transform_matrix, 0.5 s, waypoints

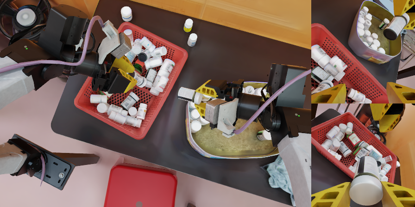R 334 -32 196, -12 90 -41, 74 36 57, 31. L 313 143 188, 29 -82 -50, -69 -54 49, 44. Camera 164 8 768, 19 8 -98, 44 -90 1
right matrix: -0.663 0.738 -0.123 0.334 0.232 0.359 0.904 -0.032 0.711 0.571 -0.410 0.196; gripper: 0.031
left matrix: 0.668 -0.688 0.285 0.313 -0.205 -0.538 -0.818 0.143 0.716 0.488 -0.500 0.188; gripper: 0.044

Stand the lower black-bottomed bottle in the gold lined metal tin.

right matrix: -0.584 0.809 -0.057 0.328 0.591 0.472 0.654 -0.114 0.556 0.349 -0.754 0.201; gripper: 0.024
left matrix: 0.701 -0.644 0.307 0.338 -0.468 -0.740 -0.482 0.143 0.538 0.194 -0.820 0.158; gripper: 0.040
